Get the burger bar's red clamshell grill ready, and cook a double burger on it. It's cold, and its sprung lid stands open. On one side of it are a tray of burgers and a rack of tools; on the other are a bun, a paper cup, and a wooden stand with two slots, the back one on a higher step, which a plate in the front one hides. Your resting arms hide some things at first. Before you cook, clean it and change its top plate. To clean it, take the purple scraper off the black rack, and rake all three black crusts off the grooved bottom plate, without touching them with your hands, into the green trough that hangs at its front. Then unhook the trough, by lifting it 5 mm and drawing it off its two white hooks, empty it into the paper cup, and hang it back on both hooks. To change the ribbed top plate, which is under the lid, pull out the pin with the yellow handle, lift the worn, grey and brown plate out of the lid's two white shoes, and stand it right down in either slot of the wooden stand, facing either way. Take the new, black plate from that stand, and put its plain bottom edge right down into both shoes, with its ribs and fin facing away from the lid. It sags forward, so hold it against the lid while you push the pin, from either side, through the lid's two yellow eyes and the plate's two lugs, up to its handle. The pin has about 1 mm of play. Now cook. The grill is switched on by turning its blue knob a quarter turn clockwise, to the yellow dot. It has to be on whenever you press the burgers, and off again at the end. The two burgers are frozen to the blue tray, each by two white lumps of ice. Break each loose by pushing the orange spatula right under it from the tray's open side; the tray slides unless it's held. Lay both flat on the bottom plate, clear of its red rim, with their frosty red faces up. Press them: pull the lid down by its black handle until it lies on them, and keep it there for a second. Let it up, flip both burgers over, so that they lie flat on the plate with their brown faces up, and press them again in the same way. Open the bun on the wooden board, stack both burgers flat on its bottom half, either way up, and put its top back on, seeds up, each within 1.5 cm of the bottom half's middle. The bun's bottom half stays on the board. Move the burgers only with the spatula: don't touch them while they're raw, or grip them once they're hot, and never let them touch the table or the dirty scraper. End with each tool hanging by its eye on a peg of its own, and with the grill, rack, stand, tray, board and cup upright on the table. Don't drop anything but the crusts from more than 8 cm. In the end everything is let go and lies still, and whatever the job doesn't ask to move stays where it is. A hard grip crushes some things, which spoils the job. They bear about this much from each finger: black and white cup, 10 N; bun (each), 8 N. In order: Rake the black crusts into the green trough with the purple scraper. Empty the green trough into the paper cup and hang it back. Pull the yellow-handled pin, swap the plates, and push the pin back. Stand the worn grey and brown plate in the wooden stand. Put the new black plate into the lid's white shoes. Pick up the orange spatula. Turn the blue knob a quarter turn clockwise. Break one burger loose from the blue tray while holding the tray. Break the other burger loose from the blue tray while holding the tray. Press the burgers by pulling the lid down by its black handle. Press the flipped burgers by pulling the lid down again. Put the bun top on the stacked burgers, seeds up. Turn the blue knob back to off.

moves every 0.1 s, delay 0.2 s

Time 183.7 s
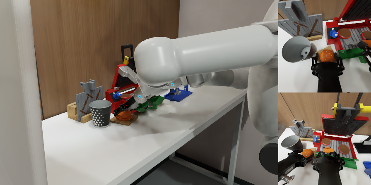C519 R499592530420537547551501586016e628577524 L483608506452567557577500564070e511532394

R497499501
R499498499
hold
hold
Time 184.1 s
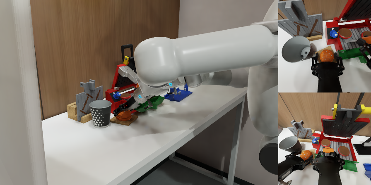C519 R498592532420537547551501586016e626576525 L483608506452567557577500564070e511532394

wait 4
L500500500500500500495
L500500500500500500495
L500500500500500500495
L500500500500500500495
L500500500500500500495
L500500500500499500495
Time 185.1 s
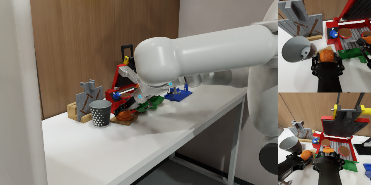C519 R498591531420537547551501586016e626576525 L483608506452567557577500564064e511532394

hold
hold
hold
hold
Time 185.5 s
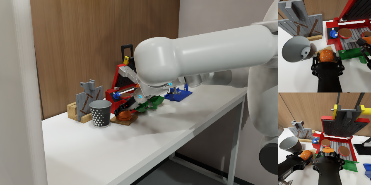C519 R498591531420537547551501586016e626576525 L483608506452567557576500564061e511532394

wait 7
L500491498
L501482495500501500500
L503486483501503501500
L505495471501504501500
L505502473
L503500473500503500500
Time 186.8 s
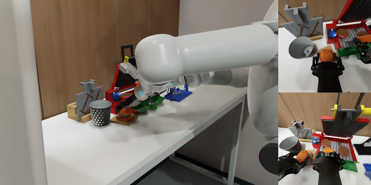C519 R498591531420537547551501586016e626576525 L484604502453566558578500562061e512530389

L503498472500505500500
L499499469499503500500
L499498483
L498496487500501500500
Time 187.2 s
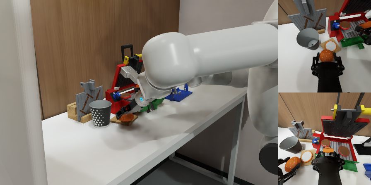C519 R498591531420537547551501586016e626576525 L486604490457567560581500558061e515528377

L498494487501503501500
L496495485
L497496488500501500500
L498496491
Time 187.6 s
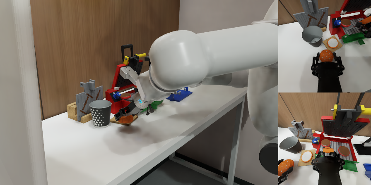C519 R498591531420537547551501586016e626576525 L485603484458567562583501556061e518526370

L498496492500501500500
L499497493
L498496493500502501500
L498496493
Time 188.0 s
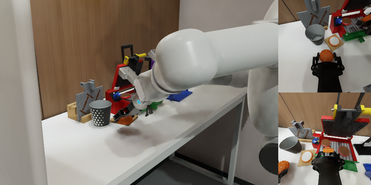C519 R498591531420537547551501586016e626576525 L485603480459567562584500555061e520525366

L498497494
L499498498
hold
hold
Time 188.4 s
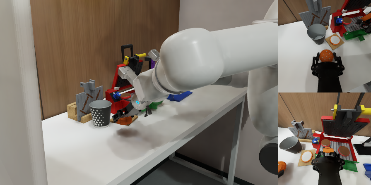C519 R498591531420537547551501586016e627576525 L484602478460567563585501553061e521525364

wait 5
R506496497502501504490
R511491494504501508490
R522495488503497505490
R530496486501495500490
R528496488500495499490
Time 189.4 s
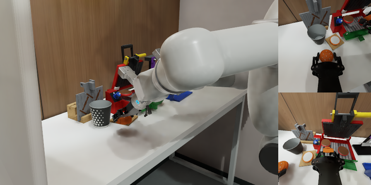C519 R501588529418530548551502586016e630577525 L484601478460567563585501553061e522525364

R518491484500493499490
R511488480500492498490
R493479474499490498490
R477474472499488498490
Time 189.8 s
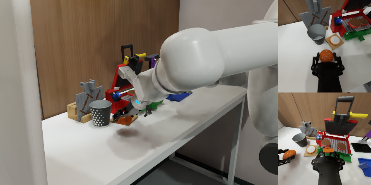C519 R510585523414531541543501590016e637578529 L484601478460567563585501553061e522525364

R472475475500488499490
R474484479500488499490
R484502485500488498490
R493516490500489498490
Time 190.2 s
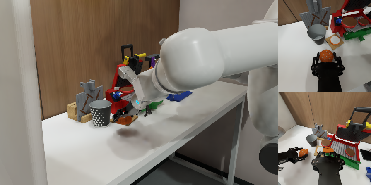C519 R502577511409534525527501596016e631575530 L484601478460567563585501553061e522525364

R502527497500492498490
R506525501500494498490
R506523502500495498490
R505519502501497499490
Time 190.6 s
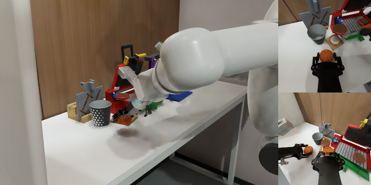C519 R499582506407535510512502599016e631572533 L484601478460567563585501553061e522525364

R504516502501498499490
R504513501500498499490e505497506
R501511502500498497490
R499510502500499494490
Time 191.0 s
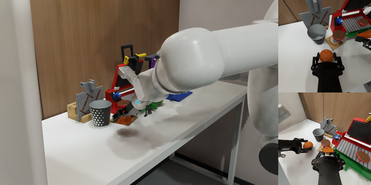C519 R501588505407536506506501600016e634572535 L484601478460567563585501553061e522525364

R498508502500499493490
R497506501500499494490
R497506503500499494490
R498504502500500496490
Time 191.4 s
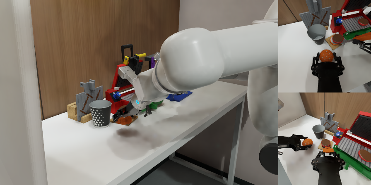C519 R501593505410544503504501600016e633570536 L484601478460567563585501553061e522525364

R499500502
hold
hold
hold
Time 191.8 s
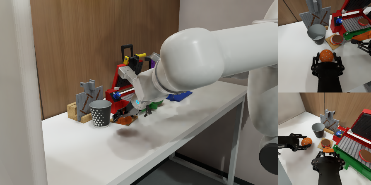C519 R500594506412548503504501600016e631569536 L484601478460567563585501553061e522525364

hold
R498501501499500496490
R496502502499499492490
R493496502500500492490
R493495502500500492490
R494495501500500493490
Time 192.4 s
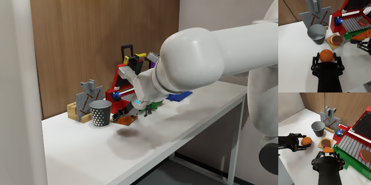C519 R500594506416554502503502600016e628568536 L484601478460567563585501553061e522525364

R495496502500500493490
R495496501500500493490
R494496501500501493490
R497497501500501494490
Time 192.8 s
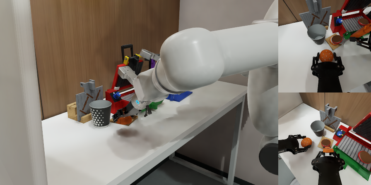C519 R498592506422563501503502600016e622564534 L484601478460567563585501553061e522525364

R500498501500500496490e492487505
R504498501500500496490e495486508
R507498504501500494490
R512498502501500495490
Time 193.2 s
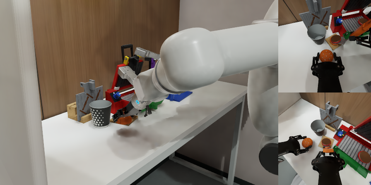C519 R497591505428569501504502600016e617561533 L484601478460567563585501553061e522525364

R515498501
R518500500500500501490e515497516
R517502501500500503490e518496519
R515502502501500504490
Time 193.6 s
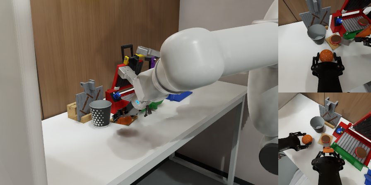C519 R502590506431572502504502600016e618560535 L484601478460567563585501553061e522525364

R510501501
R509503500500500503490
R507503501500500505490
R508505500500500504490
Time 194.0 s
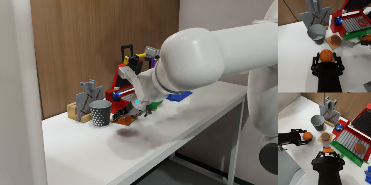C519 R507590506427569502504502600016e624560540 L484601478460567563585501553061e522525364

R508505500501500504490
R508504499501499505490
R508505500500499504490
R505503500
